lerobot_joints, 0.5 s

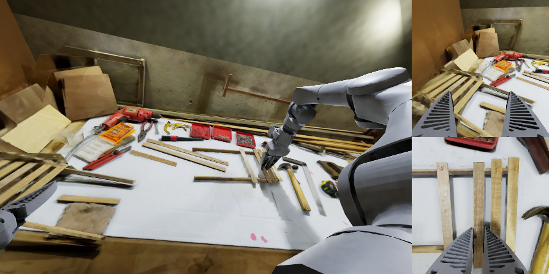R joints 64 -63 -155 -55 111 -62 14, 413 -609 45, 0 0 -100, -28 -96 0, 21. L joints 104 21 -22 -175 -55 56 36, 381 239 208, 87 0 -50, 0 -100 0, 119. Base. Head -26 41. Camera 51 -1 617, 67 -42 -61, -37 -90 21
{"right_j1.pos": 64.3, "right_j2.pos": -63.1, "right_j3.pos": -155.4, "right_j4.pos": -55.1, "right_j5.pos": 111.2, "right_j6.pos": -62.4, "right_j7.pos": 14.5, "right_grip.pos": 17, "left_j1.pos": 104.0, "left_j2.pos": 21.4, "left_j3.pos": -22.4, "left_j4.pos": -175.2, "left_j5.pos": -55.1, "left_j6.pos": 55.6, "left_j7.pos": 36.2, "left_grip.pos": 99, "forward.pos": 0.0, "left.pos": 0.0, "turn_left.pos": 0.0, "pan.pos": -25.5, "tilt.pos": 41.2}

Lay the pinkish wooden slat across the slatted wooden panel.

{"right_j1.pos": 63.6, "right_j2.pos": -63.0, "right_j3.pos": -155.2, "right_j4.pos": -54.7, "right_j5.pos": 111.2, "right_j6.pos": -62.1, "right_j7.pos": 14.5, "right_grip.pos": 13, "left_j1.pos": 104.0, "left_j2.pos": 21.4, "left_j3.pos": -22.4, "left_j4.pos": -175.2, "left_j5.pos": -55.1, "left_j6.pos": 55.6, "left_j7.pos": 36.2, "left_grip.pos": 99, "forward.pos": 0.0, "left.pos": 0.0, "turn_left.pos": 0.0, "pan.pos": -25.5, "tilt.pos": 41.1}
